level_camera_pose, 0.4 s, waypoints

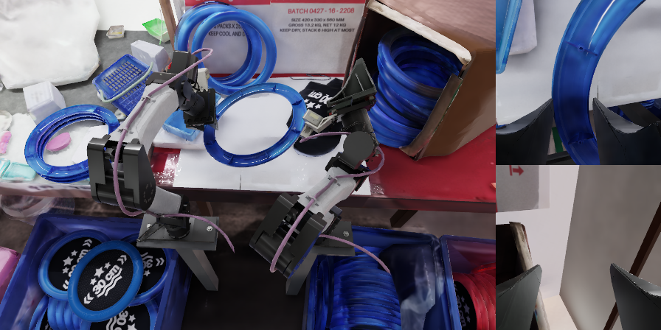R 226 491 554, -26 -41 87, -22 -86 -47, 70. L -140 708 586, 26 87 43, 97 -24 -9, 39. Camera 872, -3 84 53, 100 4 0
R556623388474459587478414453070 L465677397526587543597476491039

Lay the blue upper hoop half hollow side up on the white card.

R558624389476460588478414455070 L463692385490590543599505514000
